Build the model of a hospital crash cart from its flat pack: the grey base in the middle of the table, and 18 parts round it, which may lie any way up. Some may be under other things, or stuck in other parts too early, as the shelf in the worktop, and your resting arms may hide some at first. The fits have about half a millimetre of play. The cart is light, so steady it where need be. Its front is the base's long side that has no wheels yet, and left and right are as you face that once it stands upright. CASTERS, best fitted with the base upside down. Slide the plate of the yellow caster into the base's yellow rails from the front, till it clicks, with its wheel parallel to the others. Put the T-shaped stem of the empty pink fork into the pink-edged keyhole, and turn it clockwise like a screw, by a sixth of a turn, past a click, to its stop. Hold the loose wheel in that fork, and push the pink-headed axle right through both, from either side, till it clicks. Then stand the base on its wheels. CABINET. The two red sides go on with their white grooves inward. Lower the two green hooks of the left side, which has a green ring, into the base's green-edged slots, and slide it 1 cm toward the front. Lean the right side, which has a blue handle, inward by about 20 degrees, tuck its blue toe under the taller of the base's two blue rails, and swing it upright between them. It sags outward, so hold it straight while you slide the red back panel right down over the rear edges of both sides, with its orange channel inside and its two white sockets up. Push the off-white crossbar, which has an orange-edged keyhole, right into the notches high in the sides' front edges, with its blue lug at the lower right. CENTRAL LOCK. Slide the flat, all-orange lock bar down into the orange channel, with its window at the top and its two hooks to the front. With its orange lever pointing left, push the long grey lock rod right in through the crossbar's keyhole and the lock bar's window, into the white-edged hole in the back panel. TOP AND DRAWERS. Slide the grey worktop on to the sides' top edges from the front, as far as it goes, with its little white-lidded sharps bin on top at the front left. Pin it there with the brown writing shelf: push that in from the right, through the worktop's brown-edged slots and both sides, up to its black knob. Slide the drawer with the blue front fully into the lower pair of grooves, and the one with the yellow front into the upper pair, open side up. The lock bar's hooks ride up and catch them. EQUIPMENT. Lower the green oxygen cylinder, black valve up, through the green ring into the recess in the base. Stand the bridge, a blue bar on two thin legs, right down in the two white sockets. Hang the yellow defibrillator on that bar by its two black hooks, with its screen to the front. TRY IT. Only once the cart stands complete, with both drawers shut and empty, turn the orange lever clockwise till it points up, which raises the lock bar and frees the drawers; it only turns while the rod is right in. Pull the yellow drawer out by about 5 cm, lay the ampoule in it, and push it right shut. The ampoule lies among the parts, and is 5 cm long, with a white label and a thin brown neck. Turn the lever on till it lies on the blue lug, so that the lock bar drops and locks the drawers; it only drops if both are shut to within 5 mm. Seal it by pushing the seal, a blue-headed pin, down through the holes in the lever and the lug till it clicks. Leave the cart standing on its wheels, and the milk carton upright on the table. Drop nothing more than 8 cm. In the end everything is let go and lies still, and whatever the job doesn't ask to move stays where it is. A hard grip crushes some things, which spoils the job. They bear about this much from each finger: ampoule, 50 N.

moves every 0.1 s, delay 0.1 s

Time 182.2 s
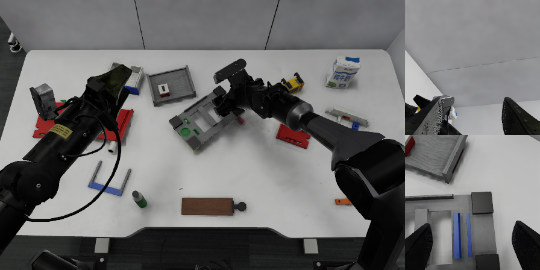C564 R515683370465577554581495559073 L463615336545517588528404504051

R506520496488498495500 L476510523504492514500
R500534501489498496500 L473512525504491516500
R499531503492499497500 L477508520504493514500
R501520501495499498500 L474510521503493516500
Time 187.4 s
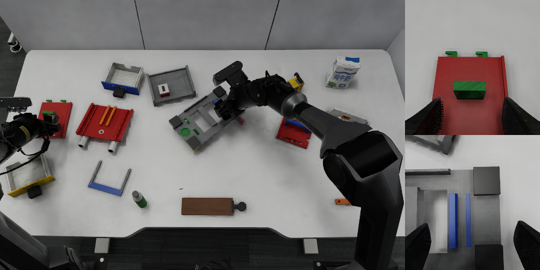C564 R516692369469586540578500562075 L387696360502571571600499498051

hold
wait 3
R497507503 L498505505
R496514505499499499500 L498509510
R494517507 L498512512
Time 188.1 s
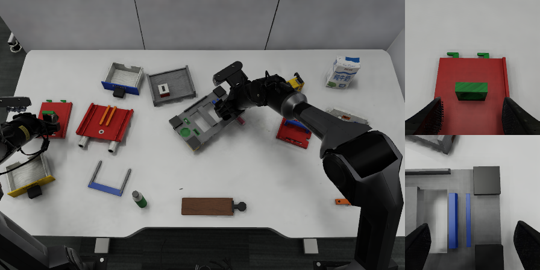C564 R516693369469587539578500562075 L387696361502570571600499498051

R495512506 L499512508
R494507507 L502512507
R493505508 L503511507
R493505509 L504511508
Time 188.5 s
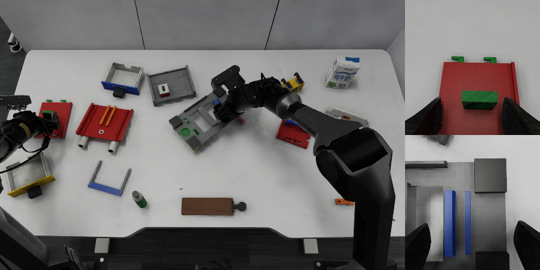C564 R516698369470588537578500563075 L385698363501570572600499499051

R493505508 L503511507
R493505508 L503511506
R492505509 L503511506
R492503508 L503510505
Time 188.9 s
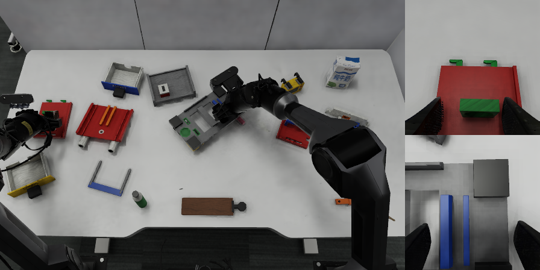C564 R515701370470588536578500563075 L385700365501570572600499499051

R493501507 L503509503
R495498506 L502507502
R495497505 L502506501
R495497505 L503506500
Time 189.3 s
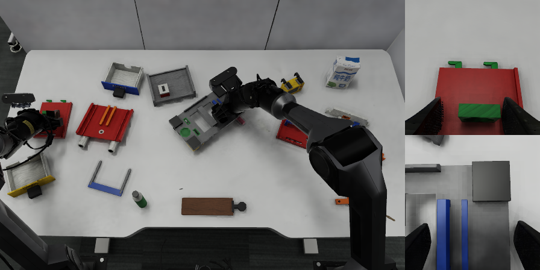C564 R515702371470588537578500562075 L385701367501569572600499499051

R495497505 L503506500
R496497504 L503507499
R497499502501500501460 L502506499498500500460
R498499500501500500460 L501504499498500501460
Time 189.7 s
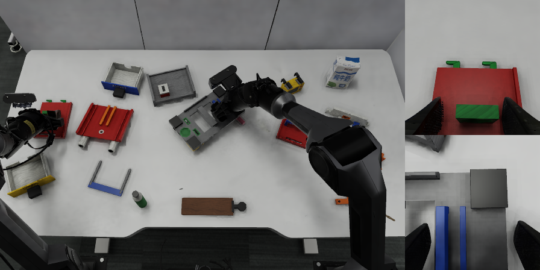C564 R514702373470587538578500562068 L386702367502570572600499499044

R498500500500500500460 L500501500499500501464
R499500500500500500460 L500501499499500500469
R499500500500500500460 L500502499499500500469
R500500500500500500460 L500501499499500500469
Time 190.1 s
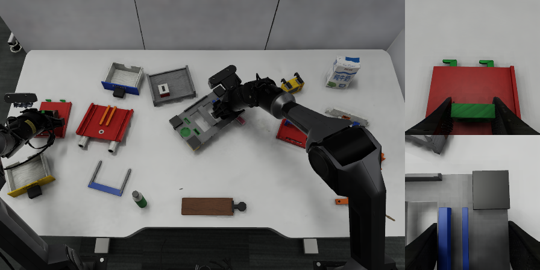C564 R514702373469587538578500562057 L386702367502570571600499498032

hold
hold
hold
hold
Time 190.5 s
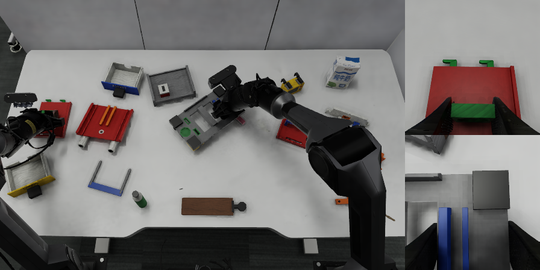C564 R514702373469587538578500562057 L386702367502570571600499499032

L500497499
L500492499
L500487499
L500482500
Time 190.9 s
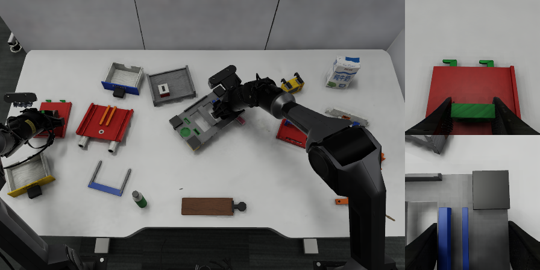C564 R514702373469587538578500562057 L386702367502571570600499499032

L501474503502499499490
L502465508505497498490
L503458515508493496490
L505455520510489494490
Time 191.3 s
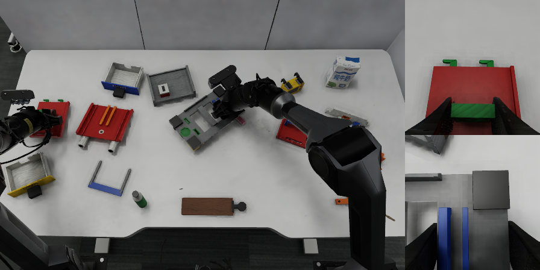C564 R514702373469587538578500562057 L386698366501572569600499501032

L508454523512486491490
L509453524513483488490
L511455524514482485490
L512457523514481484490
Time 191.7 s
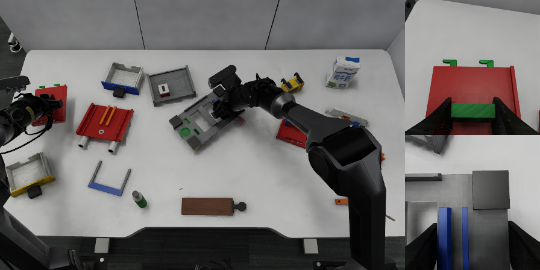C564 R514702373469587538578500562057 L389688372496567574598490515032

L514461520513481482490
L516464517512482481490
L518468514511483480490
L519470513510483480490
